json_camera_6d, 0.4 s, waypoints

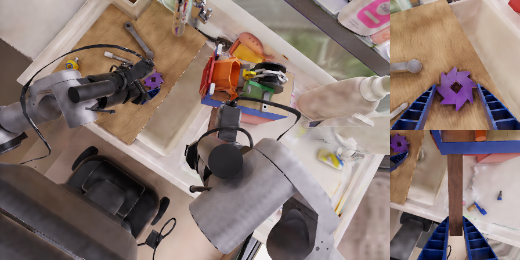R 33 52 526, -9 -9 99, 97 22 10, 22. L -147 -162 717, 47 -32 82, 56 83 1, 69. Camera 743, 15 -8 -98
{"right": {"position": [0.033, 0.052, 0.526], "rotation": [0.227, -0.972, -0.064, 0.970, 0.219, 0.104], "gripper": 0.022}, "left": {"position": [-0.147, -0.162, 0.717], "rotation": [0.688, -0.452, -0.568, 0.557, 0.831, 0.013], "gripper": 0.069}}

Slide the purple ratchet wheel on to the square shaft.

{"right": {"position": [0.019, 0.028, 0.501], "rotation": [0.203, -0.974, -0.104, 0.973, 0.188, 0.137], "gripper": 0.000}, "left": {"position": [-0.147, -0.162, 0.717], "rotation": [0.688, -0.453, -0.567, 0.556, 0.831, 0.012], "gripper": 0.028}}
